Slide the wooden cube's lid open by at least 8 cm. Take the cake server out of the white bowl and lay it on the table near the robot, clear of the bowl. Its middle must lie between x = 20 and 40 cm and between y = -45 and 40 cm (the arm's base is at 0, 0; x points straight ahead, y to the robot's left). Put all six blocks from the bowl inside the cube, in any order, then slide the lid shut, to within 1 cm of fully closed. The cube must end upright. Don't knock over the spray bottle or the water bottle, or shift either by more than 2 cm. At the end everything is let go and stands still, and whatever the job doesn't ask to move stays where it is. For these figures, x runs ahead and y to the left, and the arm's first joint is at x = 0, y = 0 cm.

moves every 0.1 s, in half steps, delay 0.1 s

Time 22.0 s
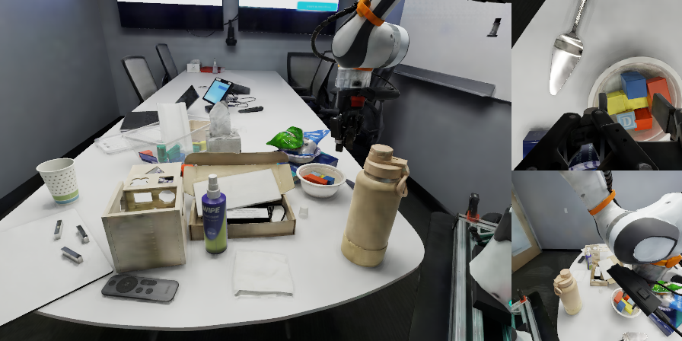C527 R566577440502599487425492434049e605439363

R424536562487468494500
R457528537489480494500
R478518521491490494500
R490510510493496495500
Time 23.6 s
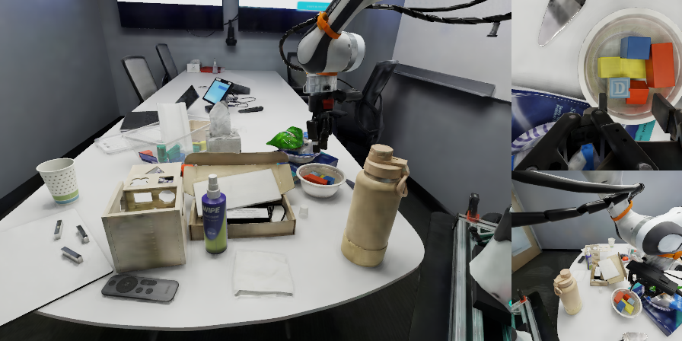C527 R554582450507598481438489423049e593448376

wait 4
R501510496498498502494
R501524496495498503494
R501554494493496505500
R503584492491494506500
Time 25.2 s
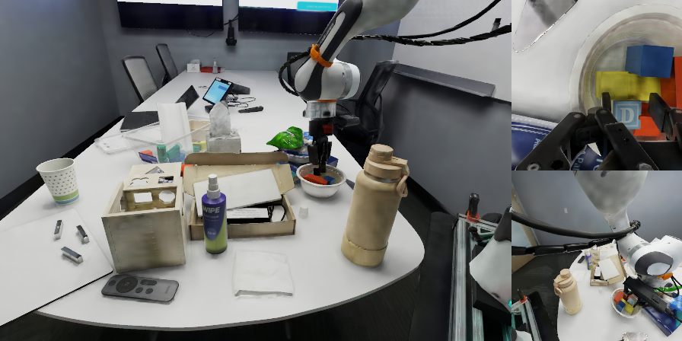C527 R555601445506597475441483421042e588456383

R498516502
R498512502
R498512502504502503460
R498512502504502503460
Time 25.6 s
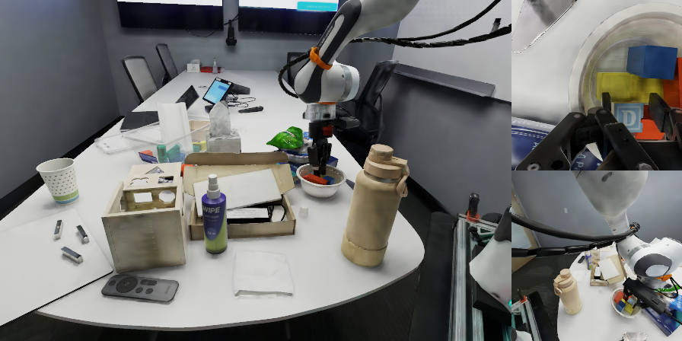C527 R555602445506597475441483421041e587456384

R500510500502502502461
R500508500502500502471
R500506500502500500472
R500502500500500500472
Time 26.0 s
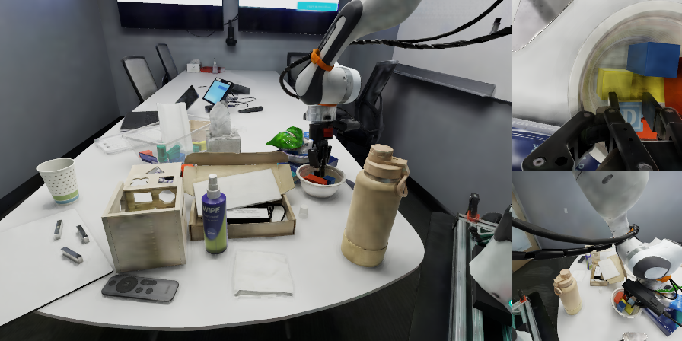C527 R555603445504597476441483421029e588456384

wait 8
R500486500
R502470502
R502436502
R502404500
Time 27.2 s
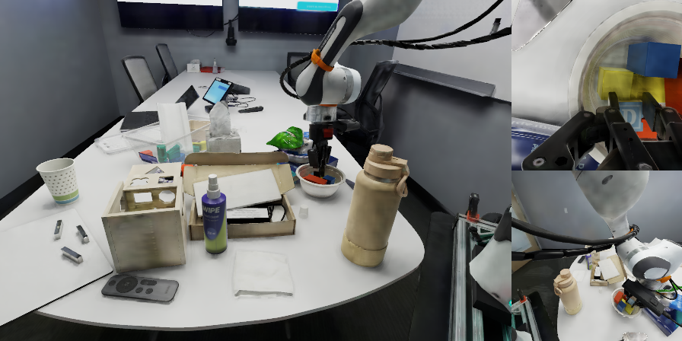C527 R554603446504597476441483421029e589456384

R501354496500498498490
R501318494
R477304490502490498490
R454306486502484500490
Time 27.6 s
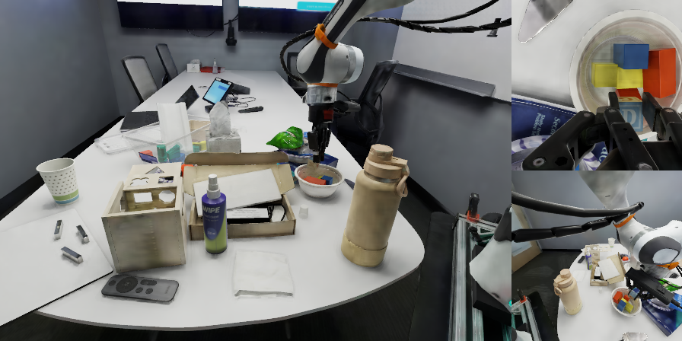C527 R552586447503597476443482420029e593450378

R408358478504470503490
R371408471504460503490
R347458457504448503490
R336488449502440502490
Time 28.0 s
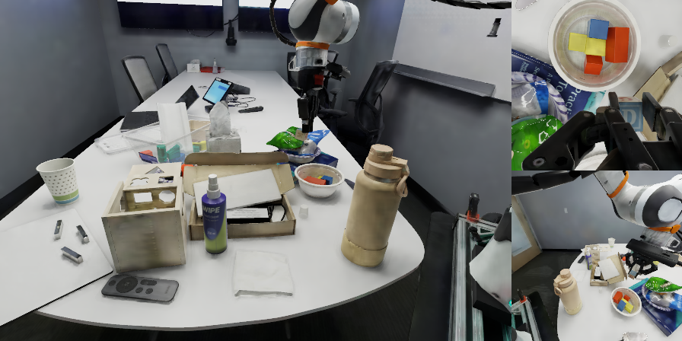C527 R537564444502598478456481412029e595444370

R341502436502434502490
R344506428502432502490
R354504416502432502490
R360500406502432502490
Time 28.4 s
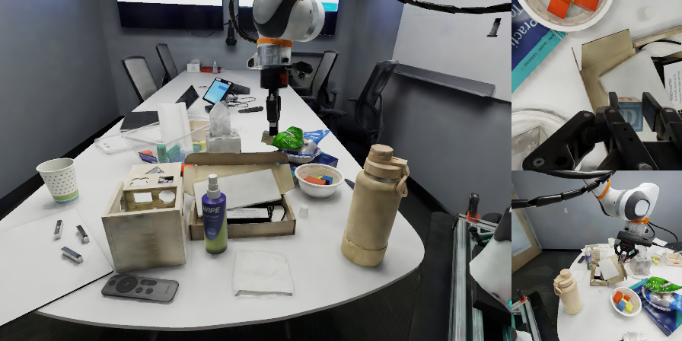C527 R512563432505598481487482403029e587447369

R368498398502432502490
R371496390502430502490
R376496385502430502490
R379498381502432502490
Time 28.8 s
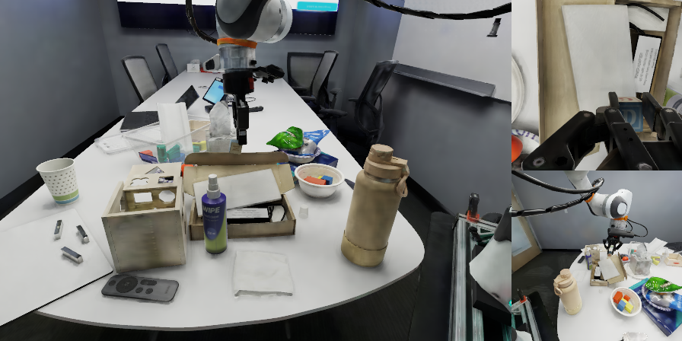C527 R490564414507598483522482404029e580450367

R379498379502432500490
R379498379502432500490
R377500379502432500490
R375500381502432500490
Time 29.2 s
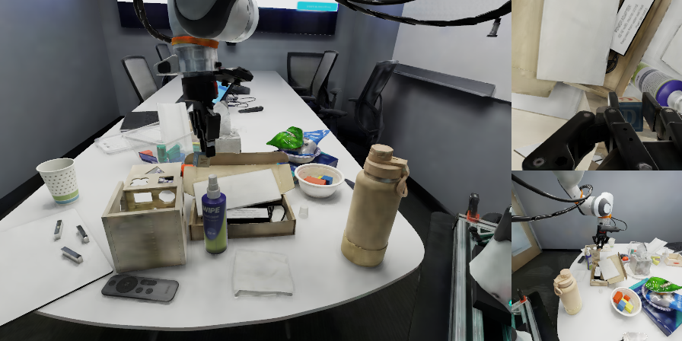C527 R472563393509599486554484418029e571455364

R379502389502436500490
R386502399502440498490
R409504427502454498490
R431504451500466498490
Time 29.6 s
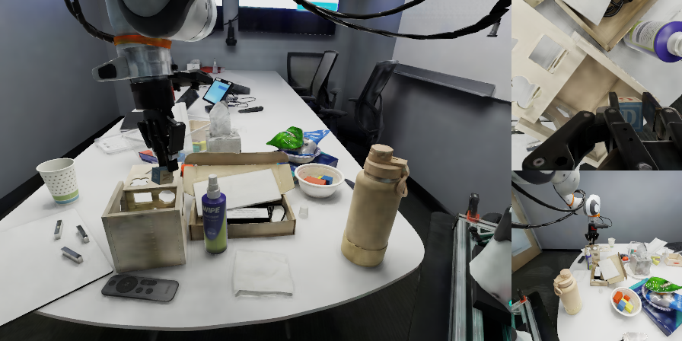C527 R455563374511599490577485439029e562462361

R459502481500480498490
R478500500503488496490
R489498506503492496490
R493496505505494497490
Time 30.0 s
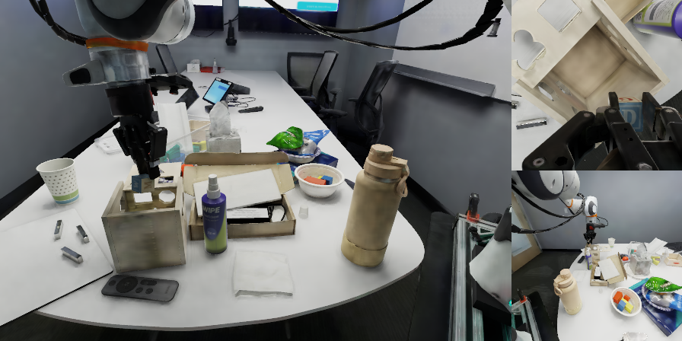C527 R449564369512599490583484447029e556468360

R496496501505496497490
R498496500505496497490
R496496497
hold
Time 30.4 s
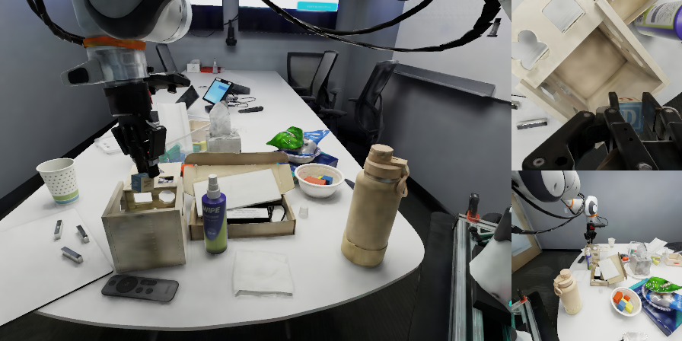C527 R449564369513599491584484448029e556469360

hold
hold
R501502504
R503500505
